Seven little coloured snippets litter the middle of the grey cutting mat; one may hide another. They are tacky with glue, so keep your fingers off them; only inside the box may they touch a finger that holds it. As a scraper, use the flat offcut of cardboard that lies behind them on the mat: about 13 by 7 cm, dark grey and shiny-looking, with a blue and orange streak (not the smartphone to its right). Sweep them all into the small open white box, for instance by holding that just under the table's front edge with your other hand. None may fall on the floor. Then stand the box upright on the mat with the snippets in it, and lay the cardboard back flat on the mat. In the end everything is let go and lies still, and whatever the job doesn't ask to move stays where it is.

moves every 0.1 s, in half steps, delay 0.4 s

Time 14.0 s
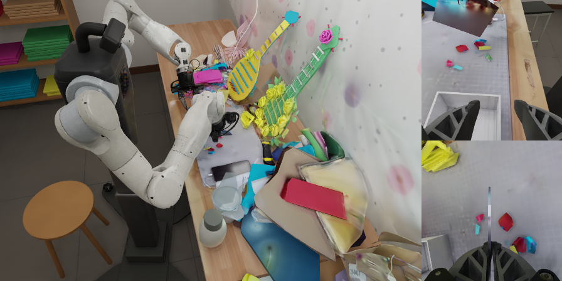C545 R507712472512591539505539408002e466680383 L480716514516562424403495475037e408625569

R501518474459468498499
R500516477463472498499e534420554
R502510482474480499499e524436543
R502506487482488498499
R502504493491494499499
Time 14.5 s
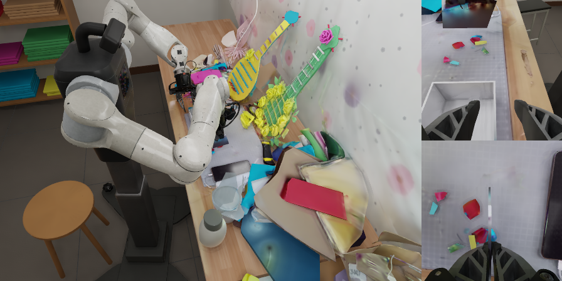C545 R505717465505600504534502406002e487653387 L478719516518561423403500477037e408625569

Re503488508
Re503490503
hold
hold
hold
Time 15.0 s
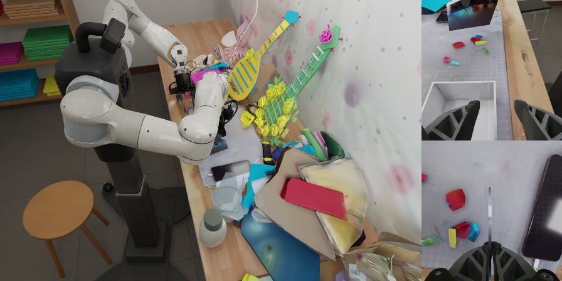C545 R505719462506599488546486412002e491643395 L478719516518561423403500477037e408625569

R497502499 L500502500
R497506497
R497508497e506472504 L500504500
R495508498e506460506 L500506500
R502502495499502498499 L499506498
R499504496 L499508498500498500500
R497506497e505474507 L499508498
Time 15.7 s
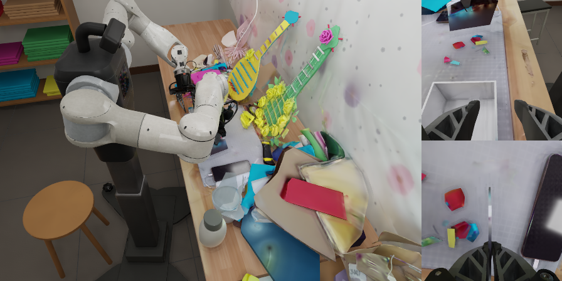C545 R505720462506599488546487412002e492641395 L478719516518561423403500477037e408625569

R499506496e505468509 L499508498
R504502494 L500506500
R499500498 L500506500501498502490
L500508500501498502490
Re501480510 L499508498500500500494
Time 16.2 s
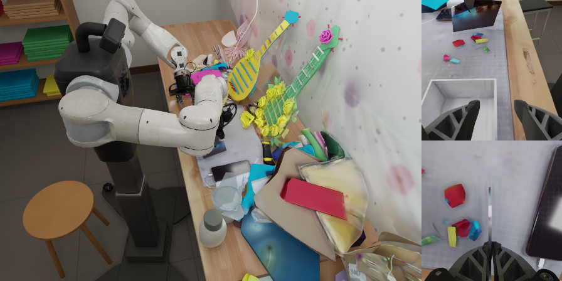C545 R504722462506599488545487411002e493635396 L478721516519561423403500477037e409626569

Re501478510 L498508501
L498506501
L500506500
L500508500
L500508500
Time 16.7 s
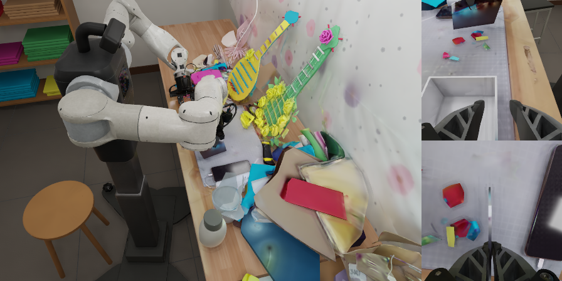C545 R504722461506599488545487412002e493632397 L478723516519561423403500476027e409626569

L498508501
L500506500
Re501486508 L500508500
Re501486508 L500508500
L498508501
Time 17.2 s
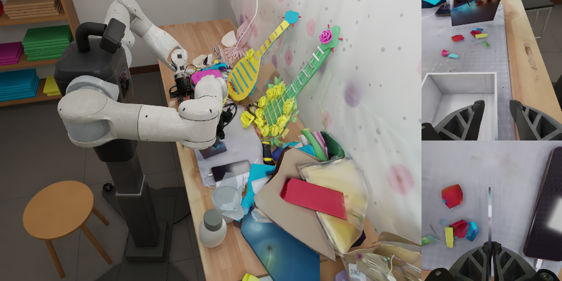C545 R504722461506599488545487412002e493630397 L478724516519561423403500476027e410627569

L498508501
L500506500
R500504500 L500506500
R500508500 L500506500
R500508500 L498506501
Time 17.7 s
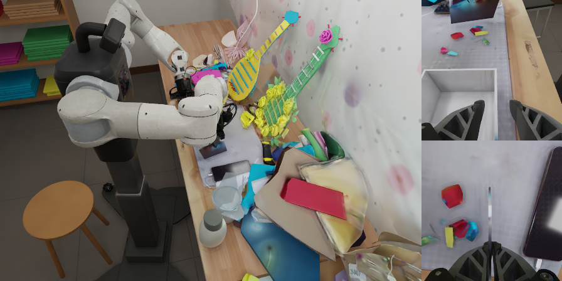C545 R504722461506599488545486412002e493629398 L478726516519561423403500476027e411628569

R500508500
R500506500
R500506500
R500506500
R500508500
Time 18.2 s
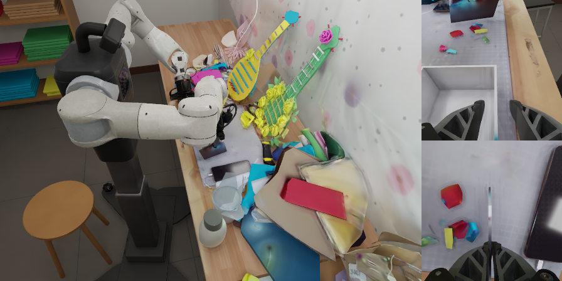C545 R504723461506599488545486412002e493629398 L478727516519561423403500476027e412628569

R500508500
R498506501
R500500500
hold
hold
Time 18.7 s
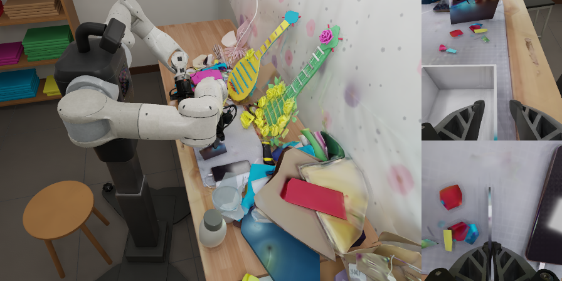C545 R505724461506599488545486412002e493630398 L478727516519561423403500476027e412628569

hold
R498500505 L500500500500500500474
R498500511 L500500500500500500474
R495500521 L500500500500500500487
R494500530
R492500537
R492500537
R492500537
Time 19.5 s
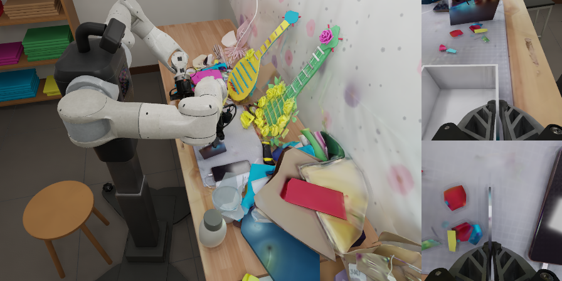C545 R504724463506599488545486412002e493630400 L478727516519561423403500476003e412628569

R490500538
R492500537
R491500535
R494500525e495518521
R496500518e496516514
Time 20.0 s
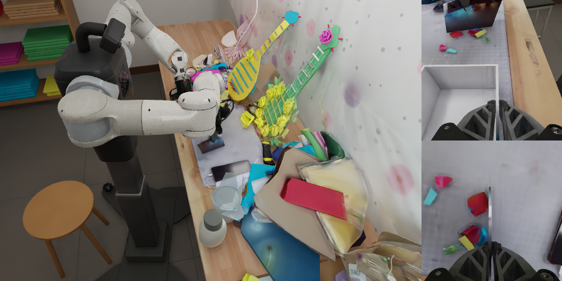C545 R502724472506599488545486412002e492631407 L478727516519561423403500476003e412628569

R497502510
R498500505
hold
hold
R500496500 L497494499
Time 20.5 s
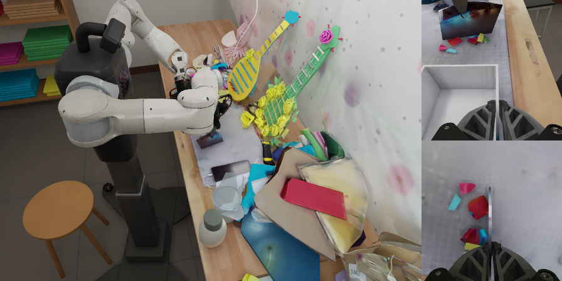C545 R501724478506599488545486412002e491634413 L478727516519561423403500476003e412628569

R499490498 L497490497
R503484497499494498499 L483484489
R509480497499488496499 L474480480
R515482499498474494499 L451482464
R520484502495464493499 L434486451
R521490505495454491499 L420492441
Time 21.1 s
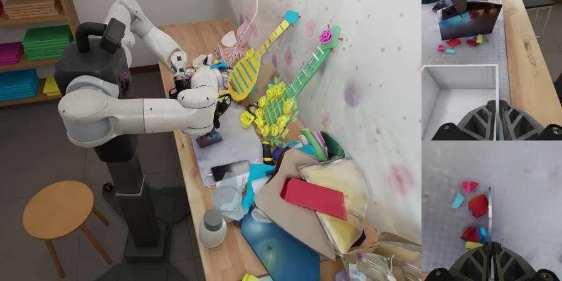C545 R500723478506599488546486412002e491633413 L477726516519562423403499476003e411627569

R522498509496444489499 L419494438
R520500510496442489499 L415494439
R520502508494444489499e500480506 L417494438
R520502508494444489499e499478504 L420498437e501474496
R524500507493442487499 L425500437e511482500
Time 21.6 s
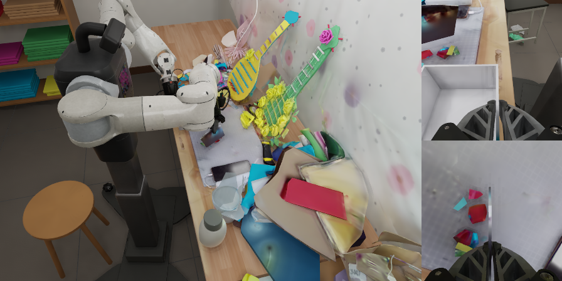C545 R505720479516598489570481431002e491630414 L462724506519562424403500476003e403621568

R522500507494442489499 L441514434
R519502506494444489499e496444512 L457528432
R524500502492448488499e495446515 L482544430
R522502503492452490499 L497558431
R518504502495466491499 L510558444
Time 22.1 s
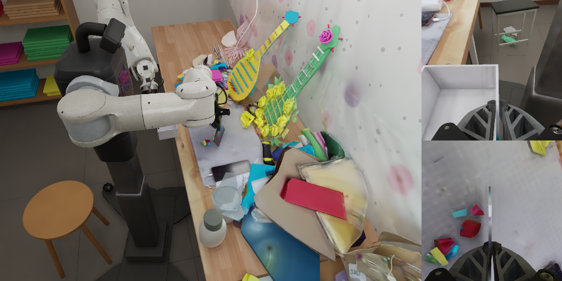C545 R510720483530596498593471477002e491627414 L442725491519562424403500476003e402617567

R511504500498476494499 L514554455
R504504501499486496499e485460524 L516540473500502500499
R505504496e485460529 L514526485
R509498495 L511514496
R507498495 L508502497
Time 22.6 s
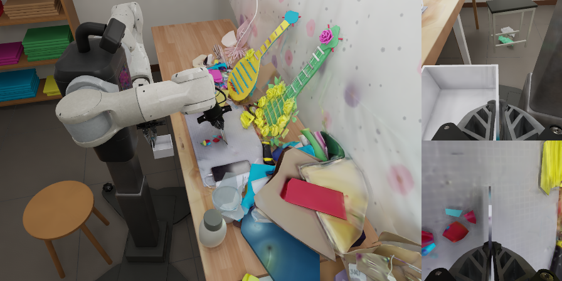C545 R514721485536593508592463516002e490618416 L440737474519561423403500476003e414633569

L504500501
L504498501
L504498501
L504498501
L504498501
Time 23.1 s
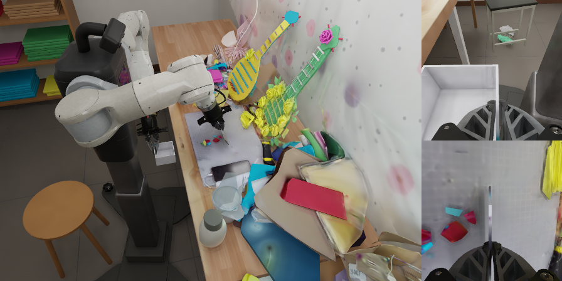C545 R514722485537593508590463520002e488613420 L441742471518561423403500477003e419640568

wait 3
L502500499
L506500500
L507500502
L507500502
L505502502
L505502502
L505502502
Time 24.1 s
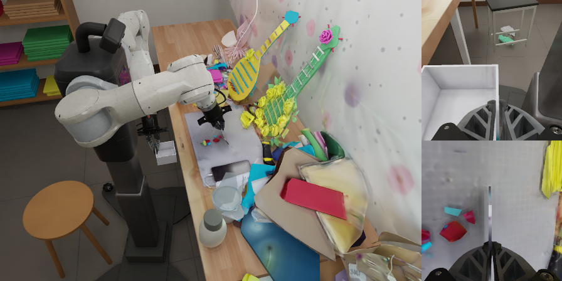C545 R514722485537593508590462520002e488612420 L442742471518561423403500477003e419640568

L504502501
L504502501
L504500501
L505500502
L505502502
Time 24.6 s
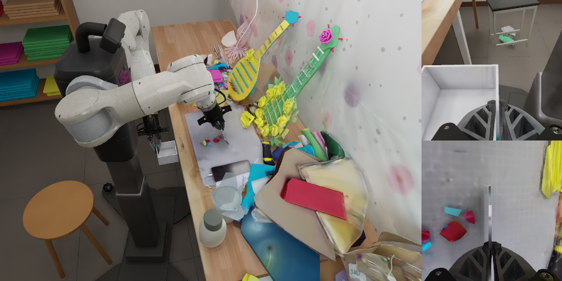C545 R514722485537593508590462520002e488612420 L444742471518561423403500477003e419640568

L505502502
L505502502
L507502502
L510502503
L500500500
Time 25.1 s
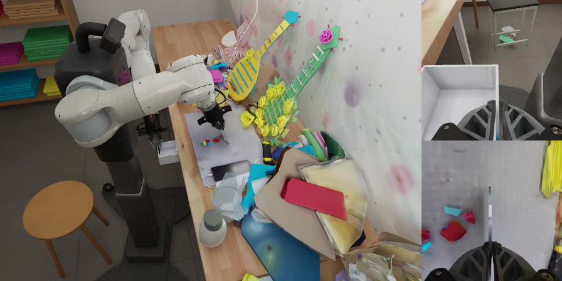C545 R514722485537593508590462520002e488612420 L445742472518561423403500477003e420640568

L500500500500500500498
hold
hold
hold
hold
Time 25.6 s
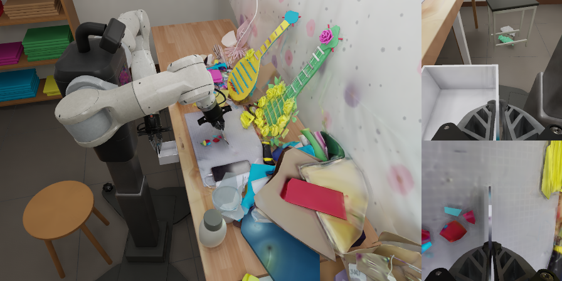C545 R514722485537593508590462520002e488612420 L445742471517561423403499477003e420640568

R499506496
R495512493
R486518490
R479518488e495494510
R464512487e494488508
R455504486
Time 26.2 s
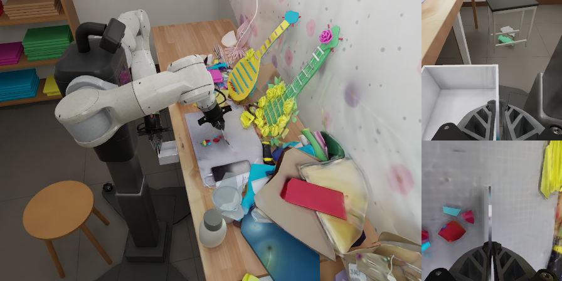C545 R515722485537592509590462521002e488612420 L445742471517561423403499477003e420640568

R442502487
R436502487
R436502487
R436502487e494488508
R436502487e492488513
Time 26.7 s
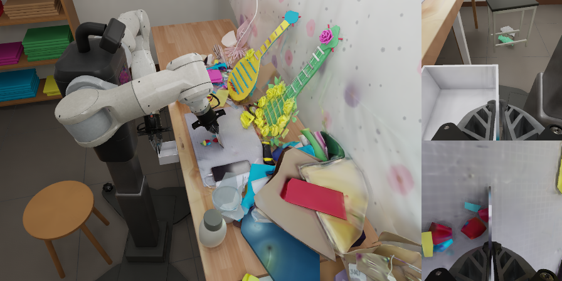C545 R507725482538592508590461520002e488612421 L445742471517561423403499478003e420640568

R438502486
R438502486
R434502487
R439504490
R446504492
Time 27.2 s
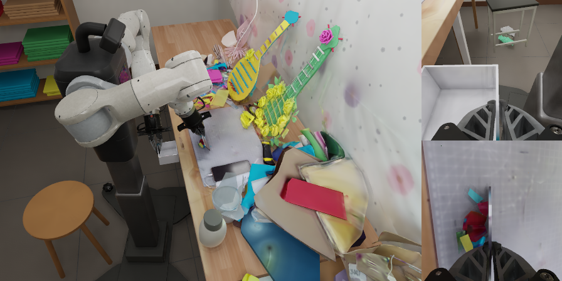C545 R493725478538592508590461520002e487610422 L445742471517561423403499477003e420640568

R459506493499498504499
R468506494498498507499e506516494
R471506495499500509499e507516491
R468506494498500511499
R465504491496500514499
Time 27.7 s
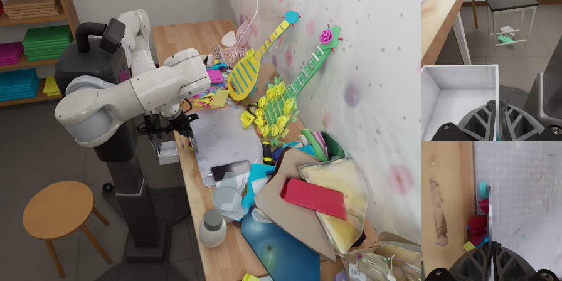C545 R481725476538592508590461520002e486611424 L445742471517561423403499477003e420640568

R462504490495500517499
R475498496498500511499
R484496497499500509499
R496490495
R509486495
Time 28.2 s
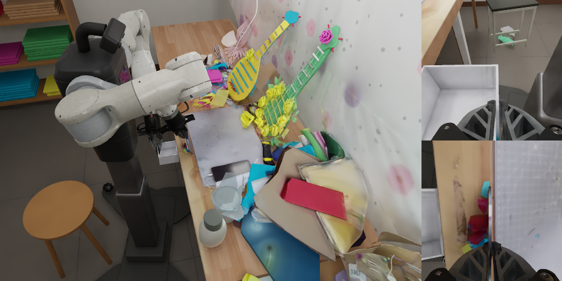C545 R476725475532594507592467521002e487612423 L445742471517561423403499477003e420640568

R528486488501500502499
R540488482499500504499e500468470
R539492480e495464480
R537492485
R518496491
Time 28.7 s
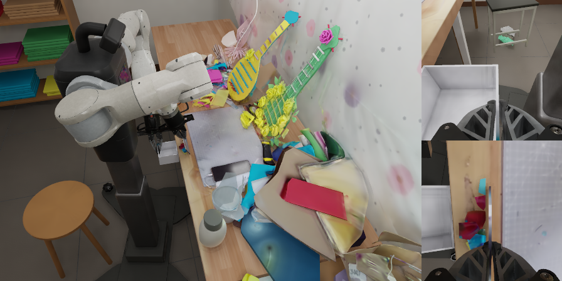C545 R475723473527596506594472521002e488611420 L445742471517561423403499477003e420640568

R507498495
hold
hold
R495502491 L500500494
R488504485 L500502489
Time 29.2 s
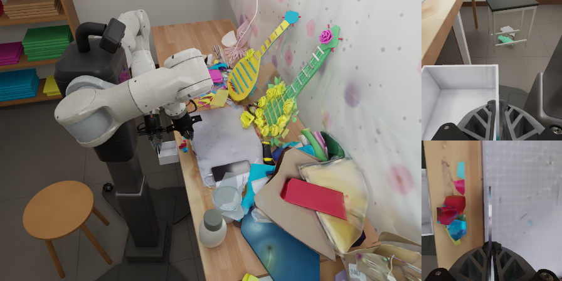C545 R481722470526596506594473521002e488606416 L445742471517561423403499477003e420640568

R480508479 L502500480
R477512476e494490508 L501500474501498497498
R481514483e495492510 L504498475
R495510491 L503496478
R497508499499500503499 L502498489
R494508500 L502498493
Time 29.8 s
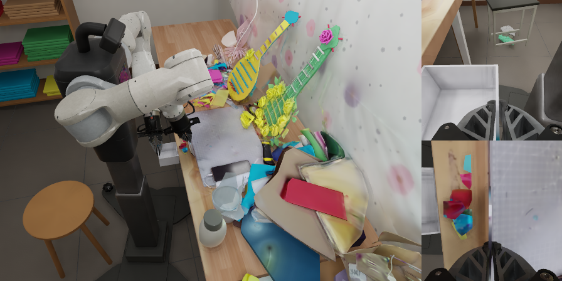C545 R479723467526596506594473521002e488606415 L445743469518562423403499477003e421641567

R487504498499500504499
R477502495498500507499
R468502492497500510499
R463502492498500511499
R463502492498500511499
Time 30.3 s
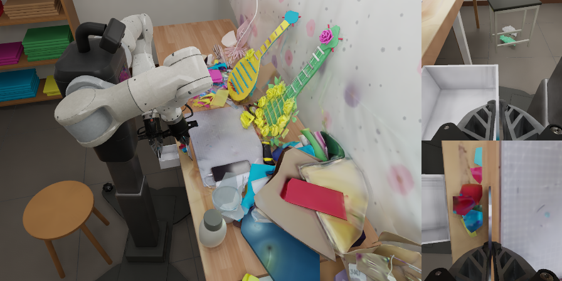C545 R477725465525597505594474521002e487605416 L446743466518562423403500477003e423644567

R463502492498500511499
R461502491496500514499
R461500491497500516499
R466500493496500514499
R473500495498500511499e497490503
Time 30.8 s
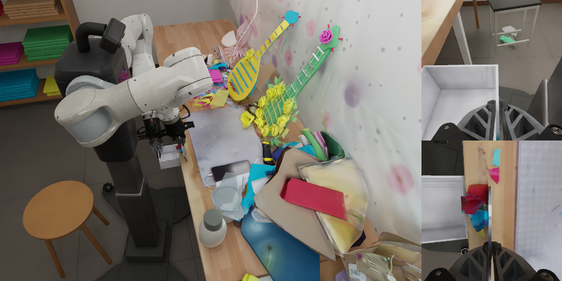C545 R472725464519598504596480521002e488605416 L446743466518562423403500477003e423644567

R484492497498500507499e493482505
R501482497
R522484509502498495499
R543488519504500488499
R564494524504500482499
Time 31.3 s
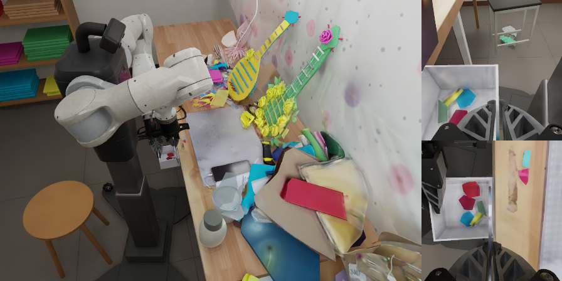C545 R465724463509600502597491521002e488605415 L446743466518562423403500477003e423644567

R573498527503500480499
R560500521503500484499
R546500516504500488499
R524500507502500493499
R507500502e496496508
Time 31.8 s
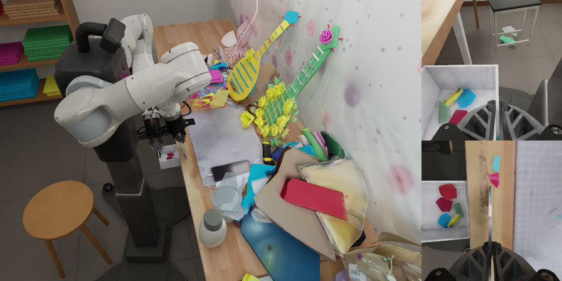C545 R474722466518598504596481522002e486602416 L446743466518562423403500477003e423644567

hold
hold
hold
hold
R492502513 L498500507
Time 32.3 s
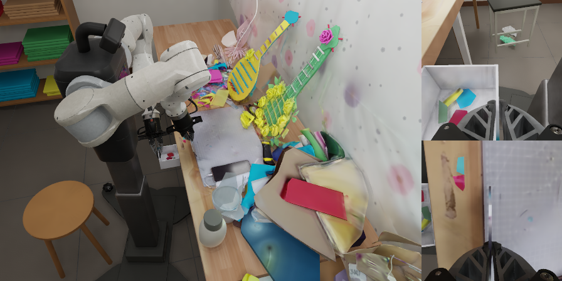C545 R482722469525597506594474521002e486602418 L446743466518562423403500477003e423644567

R483504525 L496500512
R471504544 L492502524
R464506555 L487504534
R466508554 L486506539
R472508546e497532529 L486506537
R484508527e504530511 L487506536
